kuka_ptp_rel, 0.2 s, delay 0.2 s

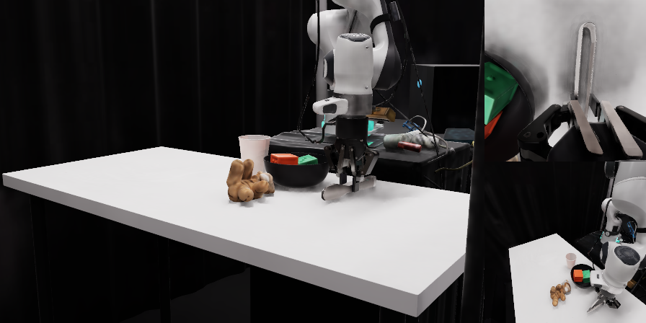R joints 26 33 5 -126 -13 158 43, 449 294 24, 0 -1 -100, 0 100 -1, 27. Camera 1541 943 325, -73 -66 -19, -67 74 -1

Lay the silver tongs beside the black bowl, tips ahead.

PTP_REL {A1 0.62, A2 0.06, A3 -0.47, A4 0.00, A5 -0.41, A6 0.19, A7 0.61}
GRIP(55.6)
